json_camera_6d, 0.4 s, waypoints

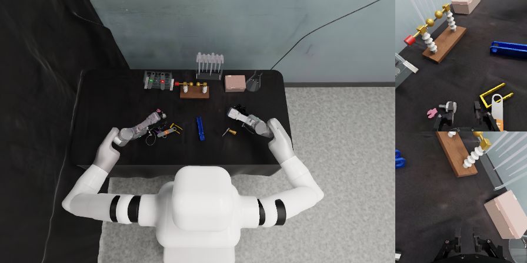R 197 -119 1274, -47 -45 76, 43 -87 -24, 19. L -191 -61 1256, 60 -36 72, 56 83 -5, 34. Camera 1245, 1 -33 -94
{"right": {"position": [0.197, -0.119, 1.274], "rotation": [-0.770, -0.211, -0.602, 0.429, -0.870, -0.243], "gripper": 0.019}, "left": {"position": [-0.191, -0.061, 1.256], "rotation": [0.576, -0.432, -0.694, 0.560, 0.827, -0.050], "gripper": 0.034}}

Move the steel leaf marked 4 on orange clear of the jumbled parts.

{"right": {"position": [0.187, -0.096, 1.270], "rotation": [-0.861, -0.057, -0.505, 0.165, -0.971, -0.172], "gripper": 0.019}, "left": {"position": [-0.176, -0.014, 1.257], "rotation": [0.658, -0.432, -0.617, 0.399, 0.895, -0.201], "gripper": 0.035}}
